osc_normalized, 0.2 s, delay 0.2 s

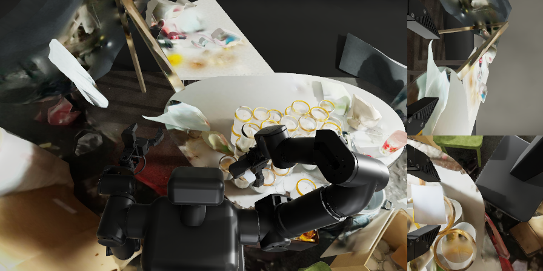R 259 -219 110, 0 0 -100, 84 54 0, 85. L 479 235 159, 96 -14 -26, -14 -99 1, 108. Camera -168 -27 1103, 53 1 -85, 3 -100 1

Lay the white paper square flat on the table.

[-0.013, -0.015, 0.000, 0.000, 0.000, 0.000, -0.58, 0.000, 0.000, 0.000, 0.000, 0.000, 0.000, -1.00]
